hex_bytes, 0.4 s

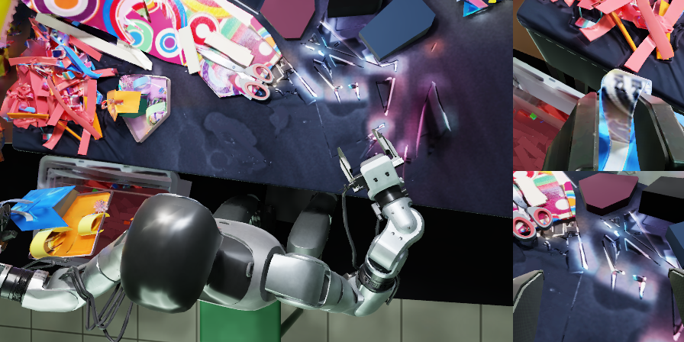R 38 744 49, -44 34 83, 89 1 46, 65. L -705 689 -86, -21 68 71, 94 -7 35, 16. Camera 934, -21 98 0, 98 21 0

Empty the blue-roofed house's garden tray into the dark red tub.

8008008008008008003477D081C86A7EC68E622FFF
